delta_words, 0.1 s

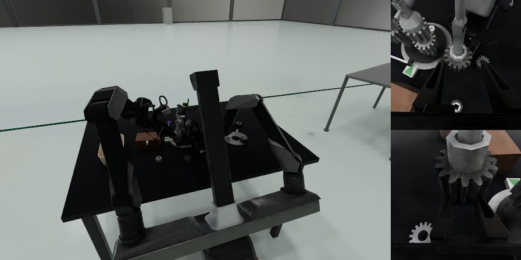R -84 603 846, -95 31 -2, -3 -2 100, 22. L -112 522 825, 72 58 38, 44 4 -89, 49. Camera 680, 0 53 85, 100 0 0

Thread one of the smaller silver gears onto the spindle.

R right 0 tipaway 0 close 22 L left 13 down 21 near 29 tipaway 0 open 10
